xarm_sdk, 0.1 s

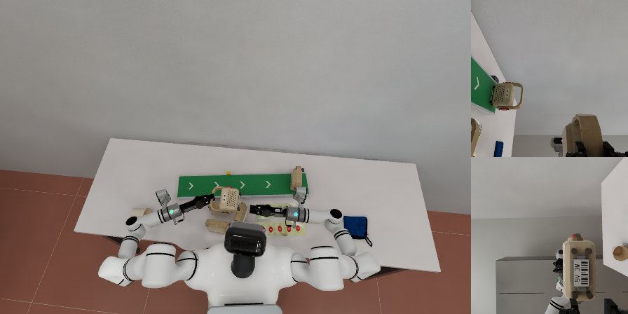R 245 -44 307, 11 99 0, -2 0 -100, 35. L 295 129 307, 38 -92 1, 1 1 100, 22. Camera -120 2 1398, 49 2 -87, 1 -100 -2
right.set_servo_cartesian([245.4, -43.6, 307.3, -90.3, 1.2, -6.1])
right.set_gripper_position(478)
left.set_servo_cartesian([295.0, 129.4, 306.6, 89.6, 0.8, 22.4])
left.set_gripper_position(301)

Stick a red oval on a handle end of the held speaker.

right.set_servo_cartesian([241.5, -48.4, 307.6, -90.3, 1.2, -6.2])
right.set_gripper_position(481)
left.set_servo_cartesian([294.9, 129.2, 306.6, 89.7, 0.8, 22.4])
left.set_gripper_position(0)
